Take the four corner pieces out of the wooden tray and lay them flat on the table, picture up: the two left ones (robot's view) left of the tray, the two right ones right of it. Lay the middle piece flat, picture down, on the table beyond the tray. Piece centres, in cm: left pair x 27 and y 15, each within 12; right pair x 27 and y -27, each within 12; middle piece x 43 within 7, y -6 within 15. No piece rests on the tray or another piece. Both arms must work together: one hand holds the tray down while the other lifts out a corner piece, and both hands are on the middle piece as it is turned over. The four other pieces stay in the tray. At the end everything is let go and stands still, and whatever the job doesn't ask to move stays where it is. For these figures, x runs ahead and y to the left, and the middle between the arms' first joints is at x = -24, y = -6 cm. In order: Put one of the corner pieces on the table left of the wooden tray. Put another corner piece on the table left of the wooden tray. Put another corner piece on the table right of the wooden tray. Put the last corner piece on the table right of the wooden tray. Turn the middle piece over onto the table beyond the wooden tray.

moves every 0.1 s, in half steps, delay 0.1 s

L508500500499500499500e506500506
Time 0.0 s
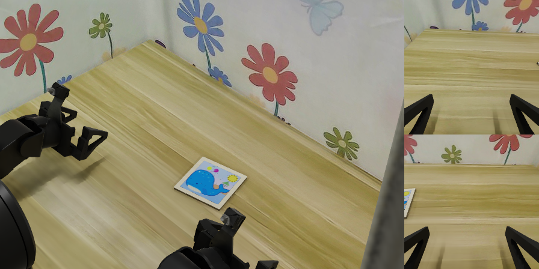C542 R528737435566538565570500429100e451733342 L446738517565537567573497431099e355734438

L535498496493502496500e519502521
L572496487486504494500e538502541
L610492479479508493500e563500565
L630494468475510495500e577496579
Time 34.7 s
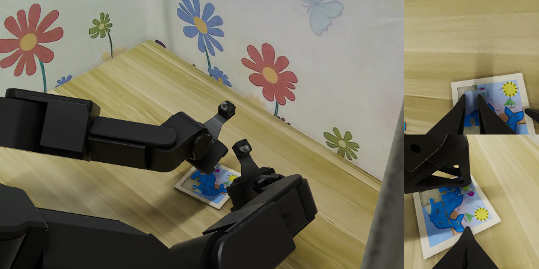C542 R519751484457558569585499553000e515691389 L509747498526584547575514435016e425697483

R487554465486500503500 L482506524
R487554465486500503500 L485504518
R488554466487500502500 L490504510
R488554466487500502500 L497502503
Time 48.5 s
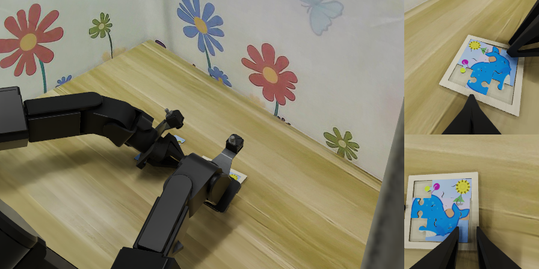C542 R514751478522583551583512445022e483724379 L498752498579559483479501402000e386710493

R496512499 L493542456494506509500
R496512499 L491548452496506510500
R496512499 L490552451494506511500
R496512499 L490554448494506511500
R496512499 L490554448494506511500
R496512499 L490554448494508511500
R496512499 L490554448494508511500
R496512499 L488554449494506511500
R496512499 L488554449494506511500
R496512499 L488554449494506511500
R496512499 L488554449494506511500
R496512499 L488554449494506511500
R496512499 L493522473497506506500
R496512499 L496490499499504499500
R496512499 L497476500
R496512499 L501462501
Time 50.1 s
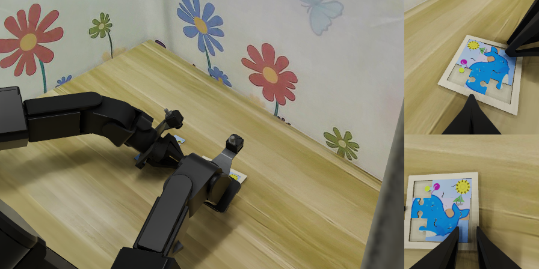C542 R514751478522583551583512445022e483724379 L498752497579559482478499402000e386710493

R496512499 L506464503
R496512499 L510468499504502496500
R496512499 L515476490504502496500
R496512499 L520480486503502494500
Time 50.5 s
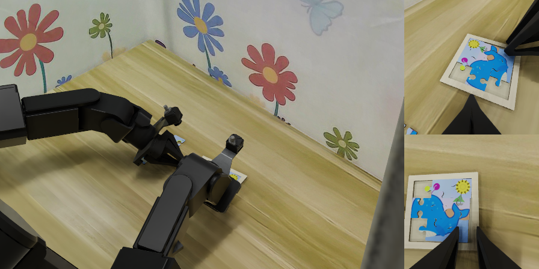C542 R514751478522583551583512445022e483724379 L497751498578560482479499402000e385709494

R496512499 L518484484501504496500
R496512499 L517488483
R496512499 L518490481
R496512499 L518488481
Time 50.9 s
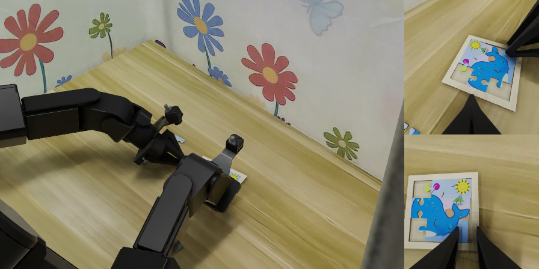C542 R514751478522583551583512445022e483724379 L497751498578560483479499402000e385709494

R496512499 L517486483
R496512499 L515486484
R496512499 L515486484
R496512499 L514490489
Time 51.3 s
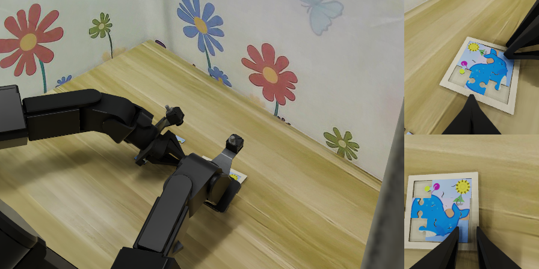C542 R514751478522583551583512445022e483724379 L498750497578560483479499402000e386710493

R496512499 L508492494
R496512499 L503496497
R496512499
R496512499
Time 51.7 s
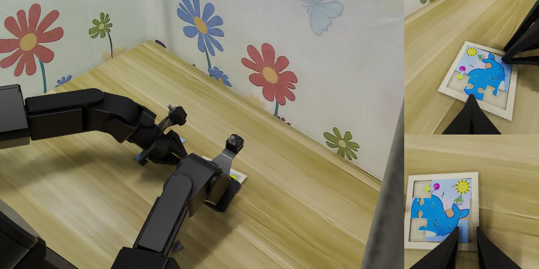C542 R514751478522583551583512445022e483724379 L499749497578560482478500402000e387709493

R496512499 L500508497
R496512499 L499516496
R496512499 L497522497
R496512499 L496522496
R496512499 L493530496
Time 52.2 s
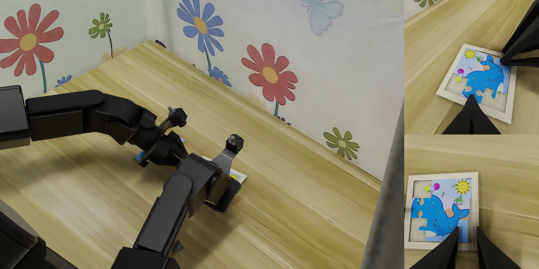C542 R514751478522583551583512445022e483724379 L500749496579558482477501403000e387709493

R496512499 L489536494497500506500
R496512499 L484542487494500509500
R496512499 L483544486494498509500
R496512499 L482546485494498509500
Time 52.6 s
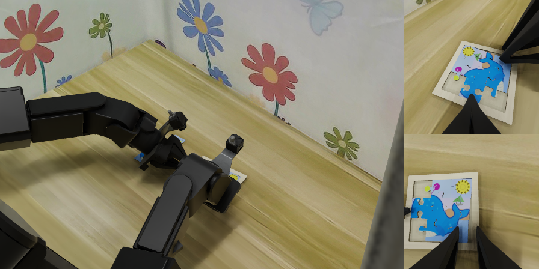C542 R514751478522583551583512445022e483724379 L500751495579558482476501403000e387710493

R496512499 L480548480496500510500
R496512499 L479554479494500511500
R496512499 L476558476494500511500
R497512497 L474562475493500513500
R496512499 L474566472493502513500
R497512497 L473566473494500514500
R496512499 L473566473493500516500
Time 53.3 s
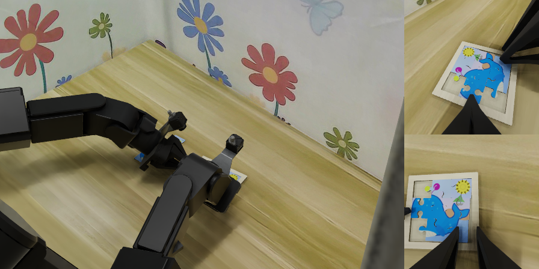C542 R514751478522583551583512445022e483724379 L500751495580558482476501403000e387710493

R496512499 L473566473494500514500
R496512499 L473566473494500514500
R496512499 L473566473494502514500
R497512497 L473566473494502514500
R496512499 L473566473494500514500
R496512499 L473566473493500516500
R490512504 L473566473493500516500
R486512509 L473566473494500514500
R482510513 L473566473493500513500
R477510514 L473566473494500514500
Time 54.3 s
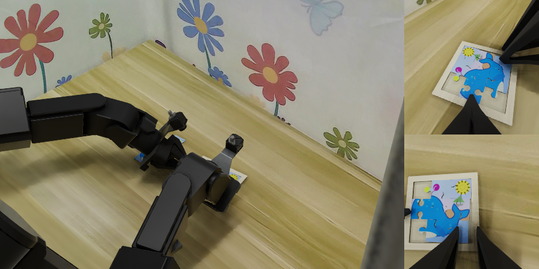C542 R514751478523583551582511444023e482724380 L500751495579558482477501403000e387710493

R475512517497494503500 L473566473493500516500
R473510516497494503500 L472566472493502516500
R472512514497496503500 L473566473494500514500
R472512514 L473566473494500514500
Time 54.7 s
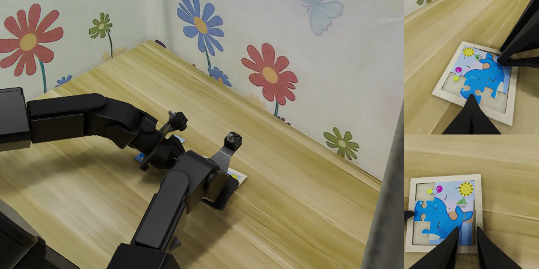C542 R513751480523583550582511444023e482724381 L500751495579558482477501403000e387710493

R473512513497494503500 L473566473493502513500
R482508507 L472566475494502514500
R483508506 L472566475493500516500
R483506506 L472566475493500516500
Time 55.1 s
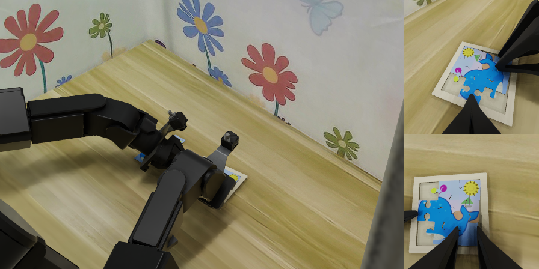C542 R511752481523583550582511444023e481724382 L501751495580557482477501403000e388710493

R483506506 L472566475494500514500
R483506506 L472566475494500514500
R483506506 L470566473494500514500
R483506506 L470566473494502514500
R483506506493494493500 L470566473493502516500
R484504504487494485500 L470566476494500514500
R483502506486494483500 L472566475494500514500
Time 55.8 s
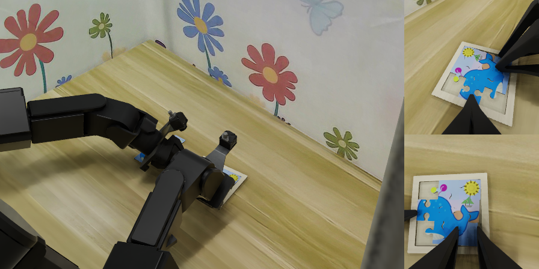C542 R511752481526584548583506444023e481724382 L501751495580558482477501403000e388710493

R486500506486494483500 L472566475494500514500
R486500506484494482500 L472566475494500514500
R487502507486496480500 L470566473494502514500
R487502507489496486500 L470566473493502516500
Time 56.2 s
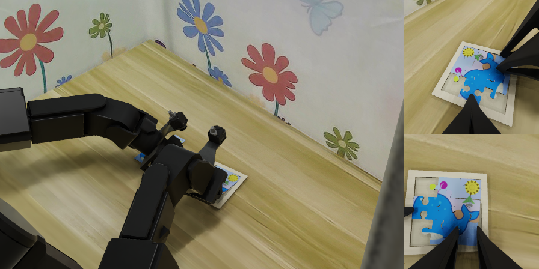C542 R511751480537584540583489446023e482723385 L501751495580558482477501403000e388710493

R487504507491496492500 L472566475494500514500
R489504506494496494500 L472566475494500514500
R489504506e509494506 L472566475494500514500
R489504506e510494504 L470566473494500514500
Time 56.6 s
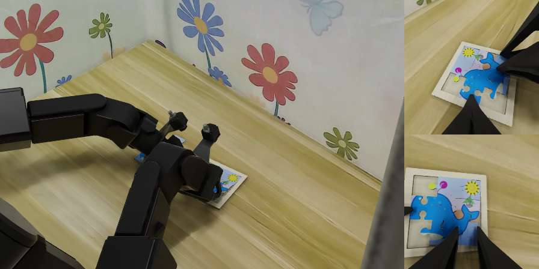C542 R511751480543582537582482446023e482722386 L501751495580558482477501403000e388710493

R489504506 L470566473494502514500
R489504506 L470566473493502516500
R490504504 L472566475494500514500
R490504504 L470566476494500514500
R490504504 L472566475494500514500
R492504506499504501500 L470566473494500514500
R492504506499512501500 L470566473494502514500
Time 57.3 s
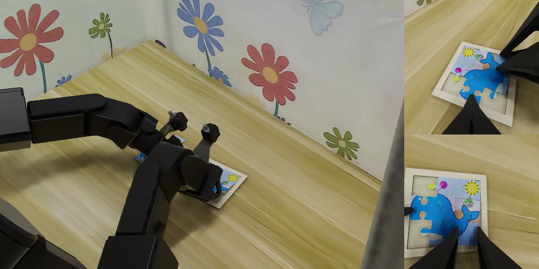C542 R511751481543582537582481445023e483722386 L501751495580558482477501403000e388710493

R492504506497508500490 L470566473494502514500
R494504506499502501490 L470566476494500514500
R494504506499498501493 L470566476494500514500
R490504507 L472566475494500514500
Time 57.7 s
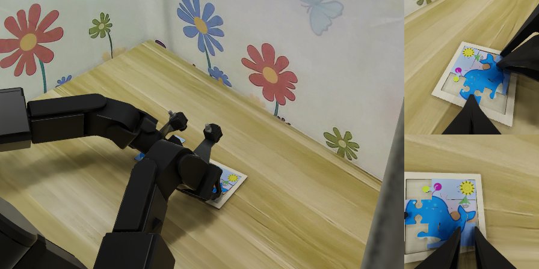C542 R512751480546582534578481440017e482721388 L501751495580558482477501403000e388710493

R490504507 L469566475494500514500
R490504507e510494504 L470566473494502514500
R490504507500498503507e510494504 L470566473494502514500
R489504506 L470566476494500514500
R489504506 L470566476494500514500
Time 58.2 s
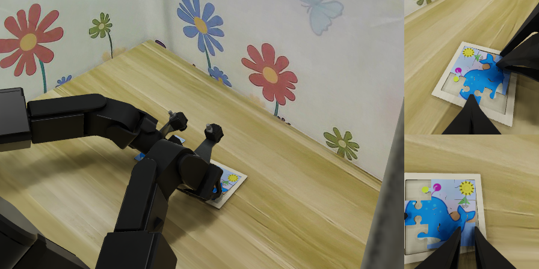C542 R512751480546583533578482440017e483721388 L501751495580558482477501403000e388710493

R489504506 L470566476494500514500
R489504506 L470566473494500514500
R489504506 L470566473494502514500
R496504499 L470566473494502514500
R501502490 L470566476494500514500
R500502492 L472566475494500514500
R499500496 L469566475493502516500
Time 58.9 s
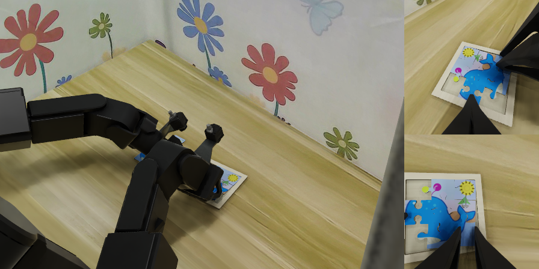C542 R512751480545583534578482440017e484721388 L501751495580558482477501403000e388710493

R499500496 L470566473493502516500
R499498496 L470566476494500514500
R499496496500498503500 L470566476494500514500
R499490499501498504500 L472566475494500514500
R500486500503498506500 L472566475494500514500
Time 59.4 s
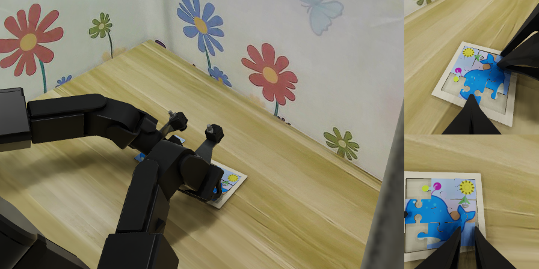C542 R512751480544583534579483441017e484721387 L501751495580558482477501403000e388710493

R501476501 L469566475494502514500
R503468503 L469566475493502516500
R504470507 L469566478494500514500
R504474507e517490500 L469566480494500514500
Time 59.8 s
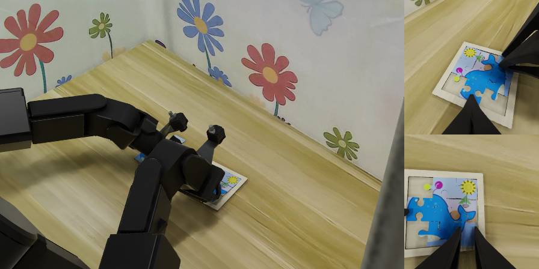C542 R511751479541585533579485441016e484721387 L501751494580557481476501403000e388710493

R503478506e514492500 L469566480494500514500
R503478508504496496500 L469566480496498516500
R503480508504498496500 L469566480496498516500
R503480508 L469566480494500514500
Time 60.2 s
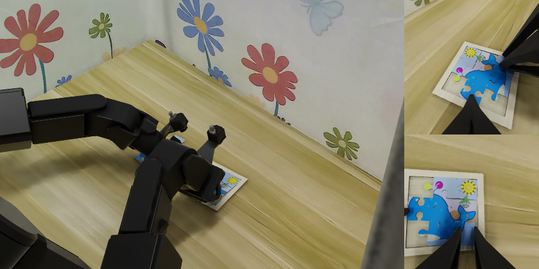C542 R511751478540585533579486441016e485720386 L501751494580558481476501403000e388710493

R501482507 L469566480494500514500
R501484507 L469566480494500514500
R500490506 L469566480494500514500
R500496503 L467566482494500514500
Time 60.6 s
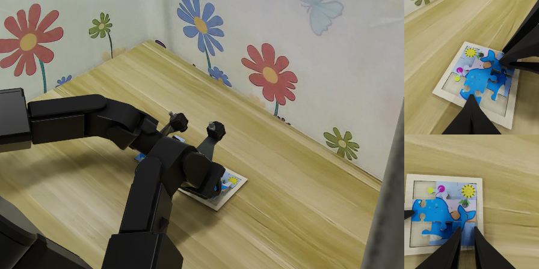C542 R511748479541584535579485441016e486720386 L501751494580558481476501403000e388710493

L469566480494500514500
L469566480494500514500
L467566482494500514500
L469566480494500514500
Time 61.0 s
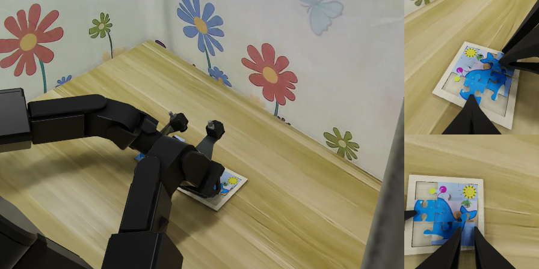C542 R511748480541584535580485441016e486720386 L501751494580557481476501403000e388710493

R520500477503500506500 L479540490496498510500
R535502456506500508500 L490512496499498504500
R549502445506504506500 L494498500500498503500
R546514436504504507500 L494488500
R533524435504502510500 L493482504
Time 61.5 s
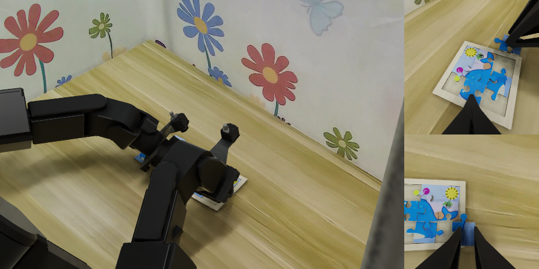C542 R518746474538584539581491442016e490719380 L501751494578559482476502403000e388710493

R531522438503502508500 L494478506
R536524438503504508500 L499478510
R535526442506502508500 L497482517
R525534449504504510500 L503490528
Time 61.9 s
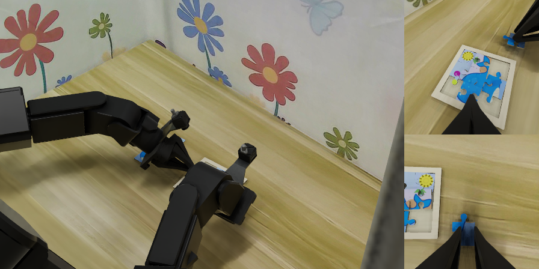C542 R523749465533584543582498442016e492720369 L501749493578560481476501403000e388710493

R521540456503504508500 L509492540
R508528477500502506500 L513498549
R504522482496504504500 L507512547499494501500
R504518484497504503514 L502520530497494503500
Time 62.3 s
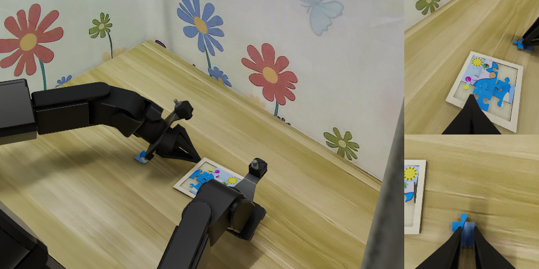C542 R526751461530583547582503442016e492721364 L503746498579558481476502403000e390707495

R504518484497502503507 L499520513
R508488491 L499512504
R514460494 L499508504
R516458504 L497508506
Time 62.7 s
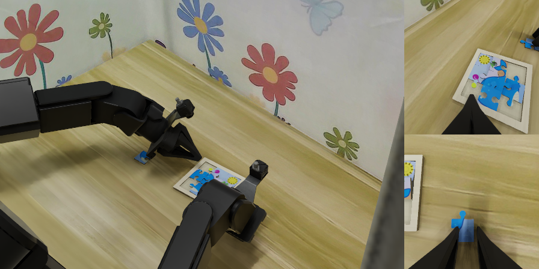C542 R526752459528586544581503442023e492721364 L504747500579558482477501403000e391706495

R506452534507502499500 L497508506
R489458554506502503500 L499504504
R481468557506498503500
R474482564506498503500
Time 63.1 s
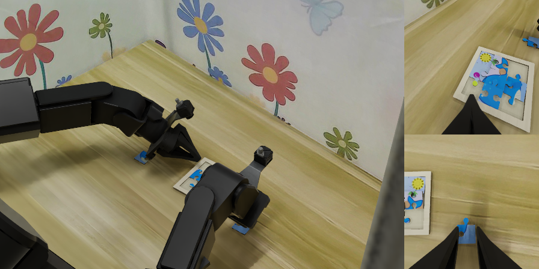C542 R526744464528585545580505440023e494719368 L503748501579559482478500403000e391706495

R471504558501500504500
R465512561
R473504544
R482506533500498503500
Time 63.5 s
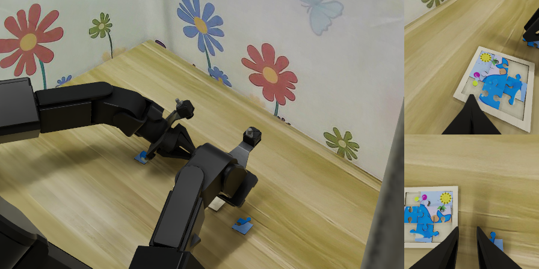C542 R521743475526585547580509441023e492719378 L503748501579559482478500403000e391706495

R487510530
R486512531500500503500
R478506534
R483504526
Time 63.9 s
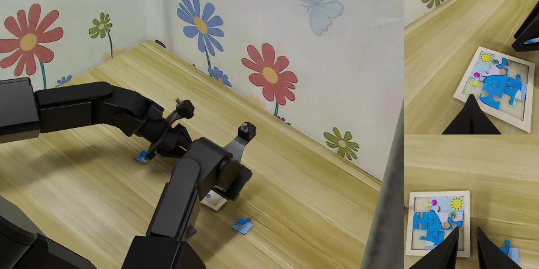C542 R518745480524585547580510441023e490719382 L503748501579559482478500403000e391706495

R490508518
R490508516501500501500
R487510516
R486510514
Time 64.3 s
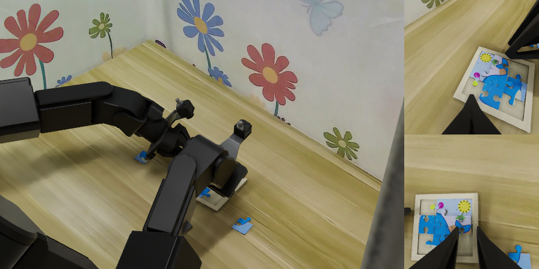C542 R517746482524584548580511441023e489719385 L503748501579559482478500403000e391706495

R486512514
R490510510
R493506507
R496502504
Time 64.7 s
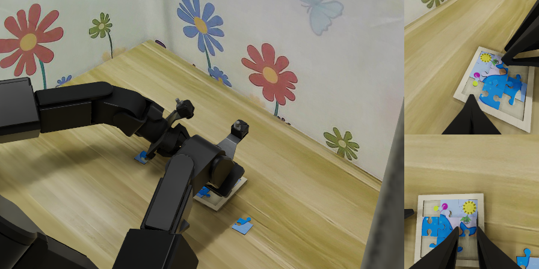C542 R516747484524584548580511441023e488719386 L503748501579559482478500403000e391706495

R494502506
R494502506
R496500504
Re508496500
hold
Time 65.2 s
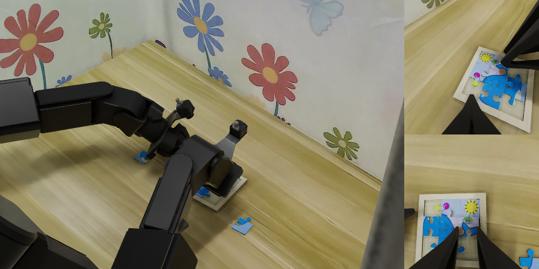C542 R515748484523585548580511441023e488719386 L503748501579559482478500403000e391706495

hold
R506500497
R504502496
R504502496
R504500496
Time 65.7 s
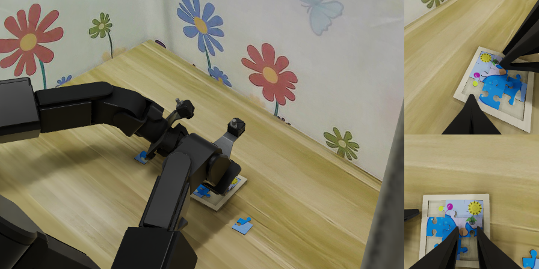C542 R514747485523584548580511441023e488719387 L503748501579559482478500403000e391706495

hold
hold
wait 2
R499506499493500490494 L500508500
R497510497484500479494 L500516500
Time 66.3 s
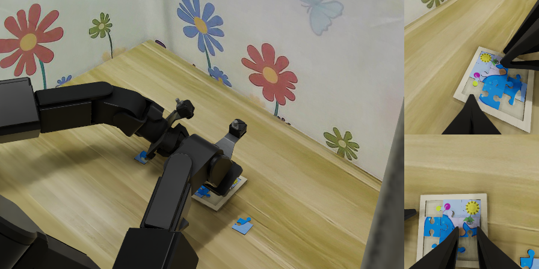C542 R515748484525584547580510441021e489718386 L503748501579559482478500403000e391706495

R493512501489498486500 L499522501
R490514504496496496500 L499522499
R496514501 L494526494501502504500
R493514501 L491528492500502506500
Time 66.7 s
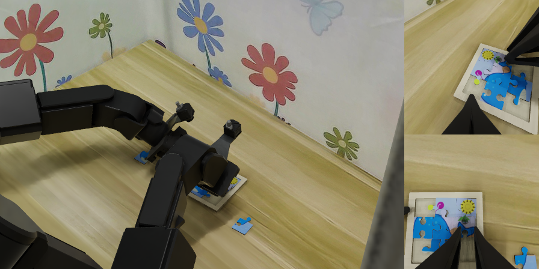C542 R516749484532585543580500440016e489718387 L503751501579558482478500402000e392706495

R493514501 L487538487499502507500
R492514500 L483546483497502509500
R490516499 L479552482497502511500
R490514499 L476558479499502513500
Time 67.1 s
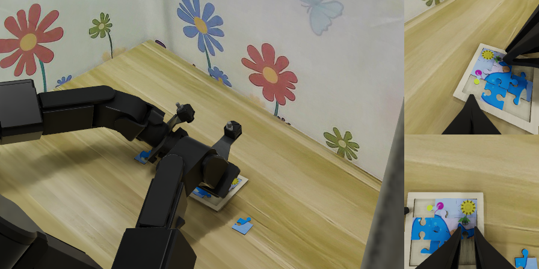C542 R516750484533584543580499440016e489718387 L504751501580557482477500403000e393706495

R492512500 L474562478497502514500
R492512500 L472566475497502514500
R490516499 L473566476497502514500
R489520497 L470566476497502514500
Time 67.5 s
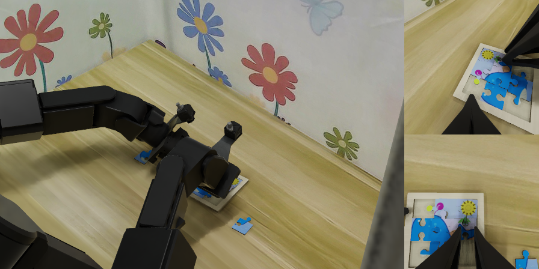C542 R516750484533584543580499441016e489718387 L504751501580557482477500403000e393706495

R490518499 L470566476496502516500
R489516497 L470566476497502517500
R487514496497502503500 L470566476496502516500
R486514494497506503500 L470564476497502514500
